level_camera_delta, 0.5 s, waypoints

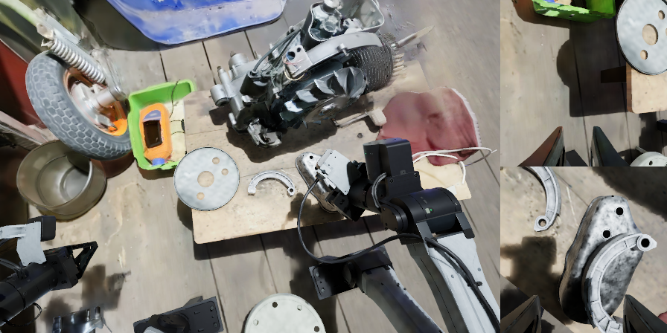R 191 598 121, -23 92 33, 61 -12 78, 56. L -336 576 -12, 27 83 49, 92 -38 14, 20. Camera 750, 0 96 27, 100 0 0

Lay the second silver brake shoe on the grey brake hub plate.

R517507513493502512506 L500500500500500500501
